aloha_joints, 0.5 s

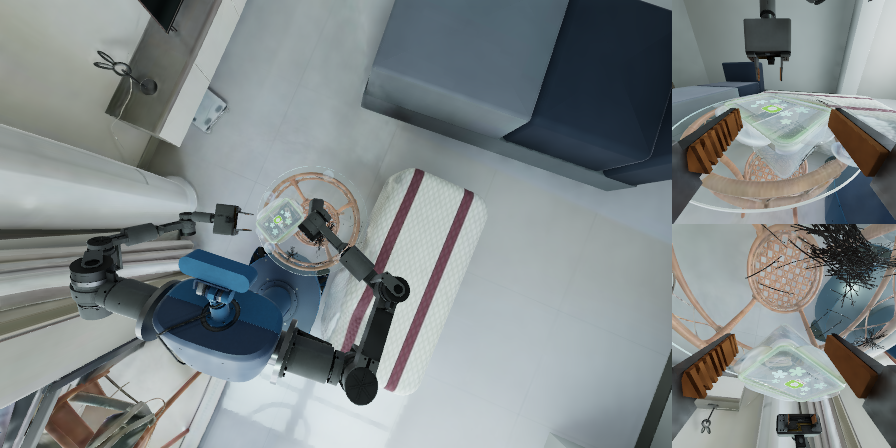R joints 30 85 -67 -95 -71 -41, 387 -84 115, -5 25 -97, -98 -21 0, 68. L joints 18 43 -68 -12 -64 -21, 278 176 101, 21 -98 1, -98 -21 0, 65. Camera 359 -211 1168, 3 1 -100, 32 -95 0
[0.322, 0.756, -1.185, -0.217, -1.124, -0.360, 0.96, 0.518, 1.489, -1.170, -1.654, -1.245, -0.720, 0.99]

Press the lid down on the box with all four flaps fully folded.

[0.343, 0.826, -1.119, -0.236, -1.119, -0.331, 0.98, 0.474, 1.575, -1.106, -1.700, -1.228, -0.701, 1.00]
